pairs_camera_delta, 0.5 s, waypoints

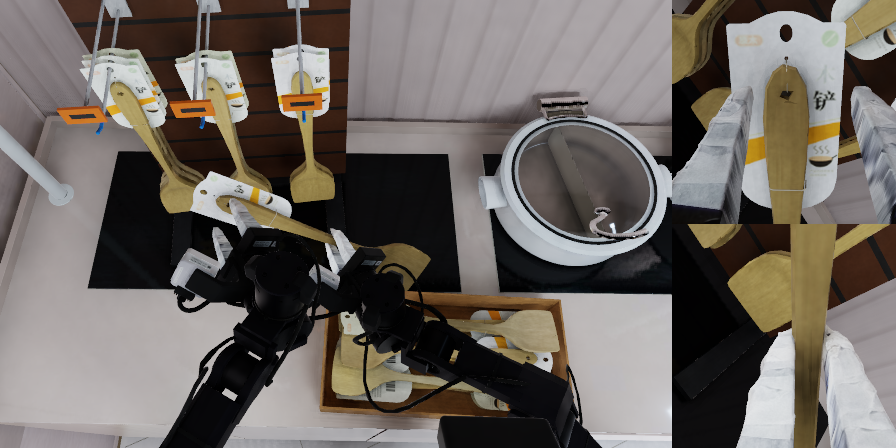R -6 29 817, -45 -69 56, 52 -72 -46, 16. L -150 -4 692, -50 -69 52, 52 -72 -46, 49. Camera 1042, 0 -42 -91

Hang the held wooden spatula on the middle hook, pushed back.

R: position x=+0 y=+0 z=+0 grip=-16 | L: position x=-5 y=-13 z=+33 rotation rx=+0.4 ry=+0.0 rz=+0.0 grip=+1
